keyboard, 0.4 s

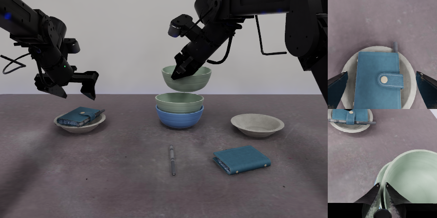R 30 194 849, -55 72 43, 43 -19 88, 6. L -230 257 885, 25 77 58, 94 -5 -34, 87. Camera 353, 0 32 95, 100 0 0

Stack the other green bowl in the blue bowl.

R> a11 f2 w3 q1 x6 L> z2
